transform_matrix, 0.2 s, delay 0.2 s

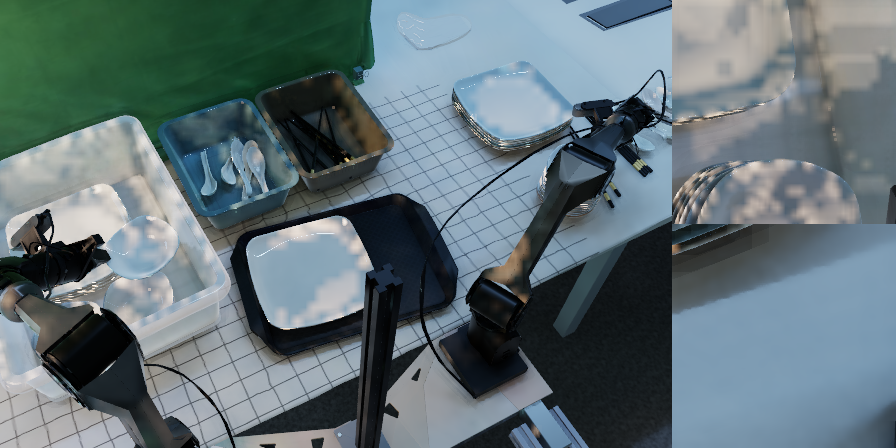R 290 -779 14, 36 -9 -93, -28 -96 -1, 4. L 368 295 186, 45 -59 -67, -11 -78 62, 2. Camera -410 213 1142, 55 -27 -79, -44 -90 0
right matrix: 0.891 -0.277 0.359 0.290 -0.260 -0.961 -0.095 -0.779 0.372 -0.009 -0.928 0.014; gripper: 0.004
left matrix: 0.885 -0.109 0.452 0.368 0.206 -0.781 -0.590 0.295 0.417 0.616 -0.669 0.186; gripper: 0.002

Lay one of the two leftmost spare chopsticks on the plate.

right matrix: 0.896 -0.226 0.383 0.290 -0.140 -0.960 -0.241 -0.797 0.422 0.163 -0.892 0.105; gripper: 0.000
left matrix: 0.888 -0.101 0.448 0.392 0.219 -0.765 -0.606 0.231 0.404 0.636 -0.657 0.223; gripper: 0.000
